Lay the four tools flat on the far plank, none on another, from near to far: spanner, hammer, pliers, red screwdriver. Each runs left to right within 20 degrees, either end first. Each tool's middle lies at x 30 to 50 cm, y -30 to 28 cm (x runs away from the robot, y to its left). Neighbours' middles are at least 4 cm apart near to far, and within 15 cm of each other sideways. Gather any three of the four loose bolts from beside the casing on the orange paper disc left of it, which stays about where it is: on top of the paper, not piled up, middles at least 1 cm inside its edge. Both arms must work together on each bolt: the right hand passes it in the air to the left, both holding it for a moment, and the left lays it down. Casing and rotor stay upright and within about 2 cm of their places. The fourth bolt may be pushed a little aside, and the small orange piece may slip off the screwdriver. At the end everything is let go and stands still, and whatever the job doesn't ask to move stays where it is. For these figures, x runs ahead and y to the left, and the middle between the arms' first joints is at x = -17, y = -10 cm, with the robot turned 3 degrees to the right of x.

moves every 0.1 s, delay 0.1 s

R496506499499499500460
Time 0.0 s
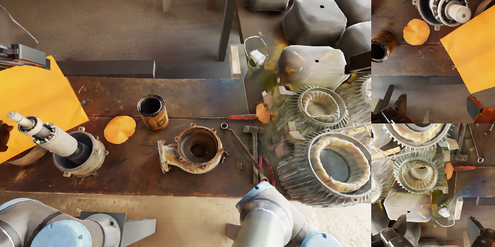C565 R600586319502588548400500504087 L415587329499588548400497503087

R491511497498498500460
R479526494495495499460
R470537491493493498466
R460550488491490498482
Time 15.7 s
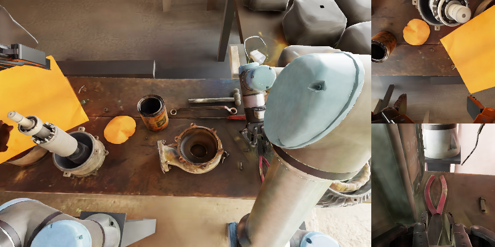C565 R573685303517556419402506483029 L415587329499588548400497503087

R501500499499499500471
R501500500499499500471
R500500500500499500472
R500500500500500500479
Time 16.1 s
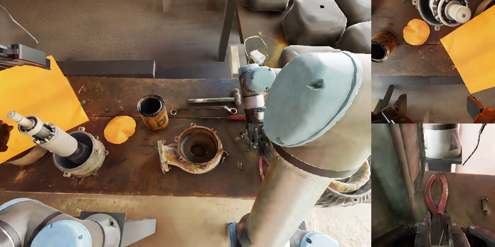C565 R574685303518555419402506483021 L415587329499588548400497503087

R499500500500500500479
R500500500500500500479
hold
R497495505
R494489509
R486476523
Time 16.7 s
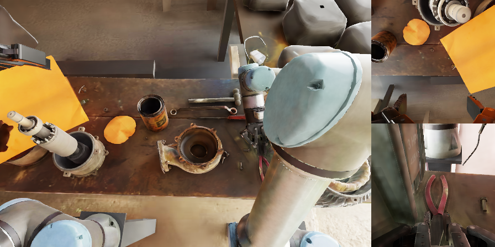C565 R573683304518556419402506482021 L415587329499588548400497503087

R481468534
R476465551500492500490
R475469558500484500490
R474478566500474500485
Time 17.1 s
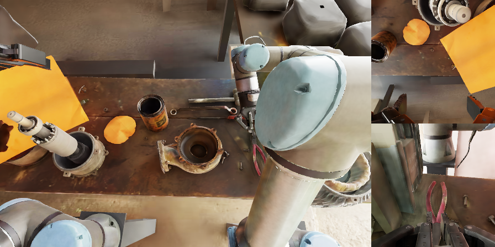C565 R565672320525556421404506474006 L415587329499588548400497503087

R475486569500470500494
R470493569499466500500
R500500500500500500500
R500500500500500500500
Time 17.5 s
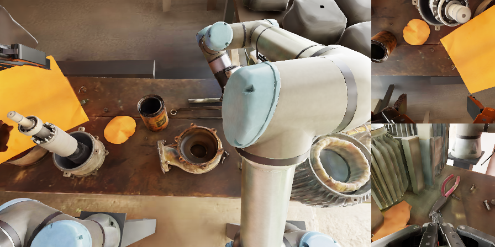C565 R556668341549556433417506444000 L415587329499588548400497503087

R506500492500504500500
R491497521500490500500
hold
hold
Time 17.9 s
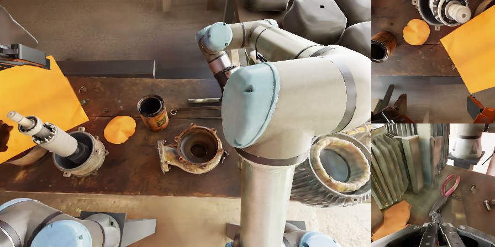C565 R558668339547556432416506447000 L415587329499588548400497503087

hold
R503501494500502500531
R505503489500504500531
R511509473500509500530
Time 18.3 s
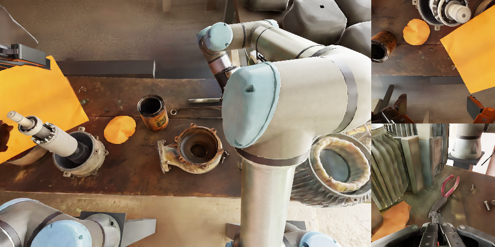C565 R558668338546556431415506448007 L415587329499588548400497503087

R515512462500513500517
R519517454500518500500
R518519456500520500500
R515519465500520500500
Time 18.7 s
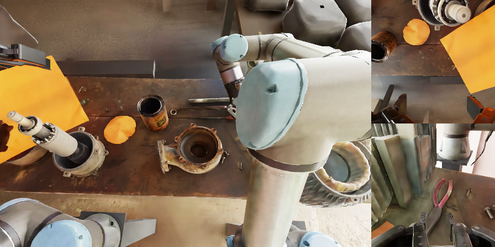C565 R564674323531555423406506467031 L415587329499588548400497503087

R510517474500519500500
R506512487500512500500
R503509492500507499500
R502504498
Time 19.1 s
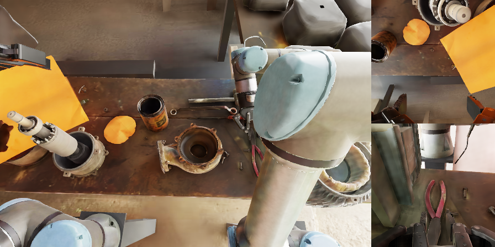C565 R567679316517556419402506483031 L415587329499588548400497503087

R501503498
hold
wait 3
R501506498
R502512495
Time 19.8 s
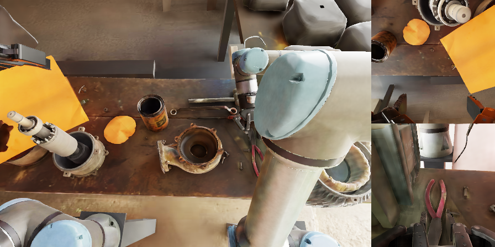C565 R567680316517555418401507484031 L415587329499588548400497503087

R503515494
R503513495
R502508498
R501503499
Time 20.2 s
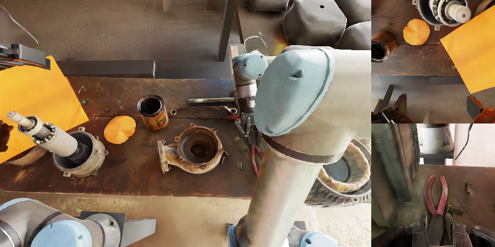C565 R568685314517555418401507485031 L415587329499588548400497503087

R500500500500499501469
R500499500500499501469
R500499500500500500470
R500499500500500500478
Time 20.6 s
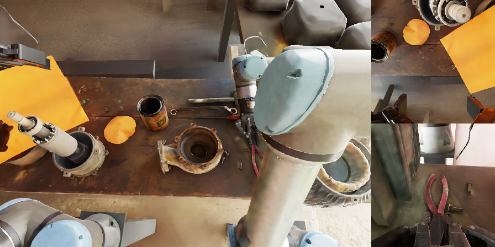C565 R568685314517555418401506484022 L415587329499588548400497503087

R500499500500500500478
R500500501500500500478
hold
hold
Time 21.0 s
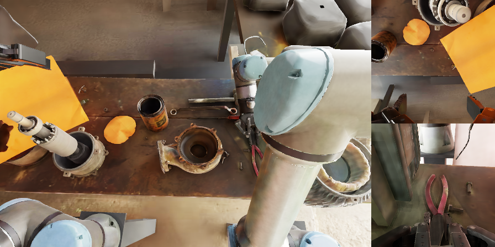C565 R568685314517555418401507484022 L415587329499588548400497503087

hold
hold
R499494501
R499487503
R495471512
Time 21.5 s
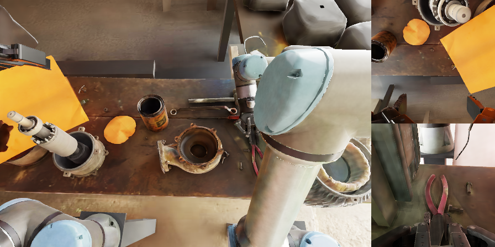C565 R568683314517555418401506484022 L415587329499588548400497503087

R492460521
R485459540500487500490
R481466553500475500490
R474481564500465500490
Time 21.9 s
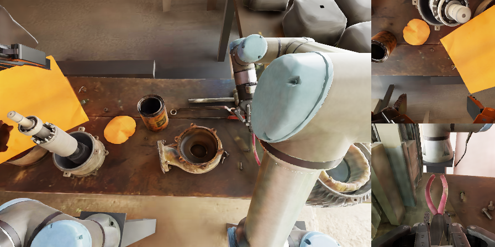C565 R564670327528555421405506471022 L415587329499588548400497503087

R473491565500466500490
R465499563500465500490
R459499559500465500490
R449500551500466500490
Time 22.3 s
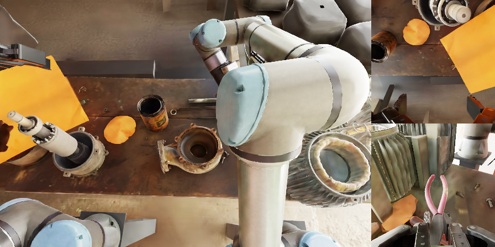C565 R552667350559555441427506432022 L415587329499588548400497503087

R445501547500467500490
R440503539500469500490
R437503536500471500490
R434505529500474500490
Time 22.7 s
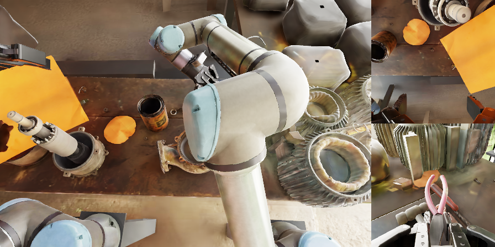C565 R531668365577555469459506409022 L415587329499588548400497503087

R433507528500475500490
R440514522500474500490
R447520520500472500490
R466524513500474500490
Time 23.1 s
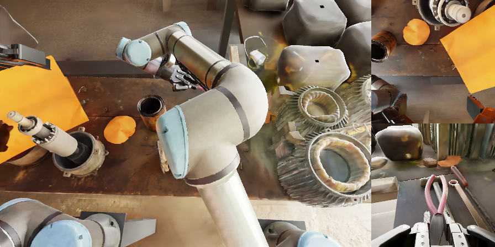C565 R508672374583555496491506401022 L415587329499588548400497503087

R479525508500477500490
R493524502500487500490
R495521501500495500490
R498517500
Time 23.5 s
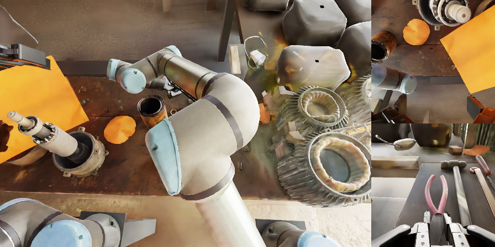C565 R503681376582555512511506401021 L415587329499588548400497503087

R498515500
R499508500
R500504500
R500501500
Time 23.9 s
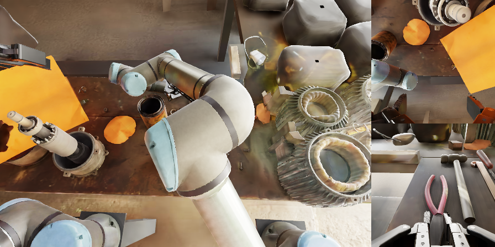C565 R503685376582555512510506401021 L415587329499588548400497503087

hold
hold
R500500500500500500514
R500500500500500500508
R498492500500500500508
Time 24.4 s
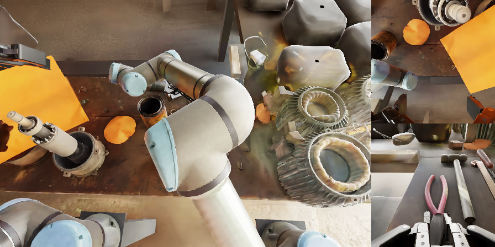C565 R503685376582555512510506401027 L415587329499588548400497503087

R495485500
R497468496500500509504
R501456492499501518505
R524457481497501525505
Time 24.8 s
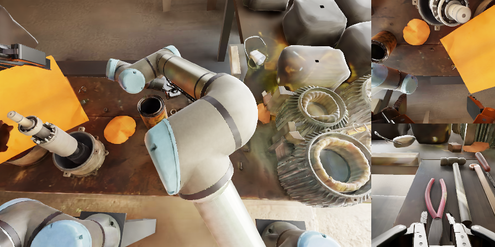C565 R502676375577563511510506401035 L415587329499588548400497503087

R543468474497501525500
R562484466497501524500
R565491466498501522500
R568497465497501521500
